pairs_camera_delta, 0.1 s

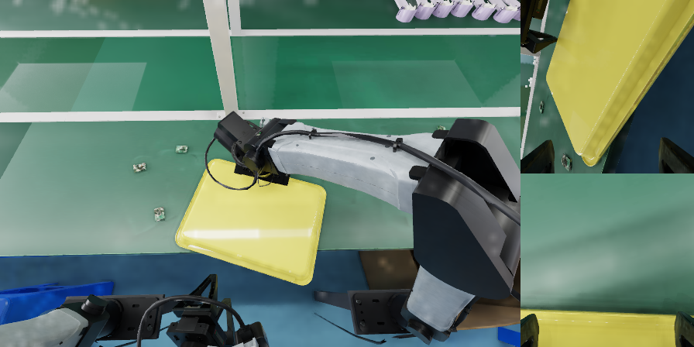R 11 -16 587, 5 5 100, 97 24 -6, 85. L -75 218 399, 17 -50 85, 29 85 44, 68. Camera 552, 1 -45 -89

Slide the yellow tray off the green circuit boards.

R: position x=+0 y=+34 z=-2 rotation rx=-5.3 ry=-0.1 rz=-0.4 grip=+1 | L: position x=-1 y=-4 z=+0 rotation rx=+3.3 ry=-1.4 rz=+2.8 grip=-1
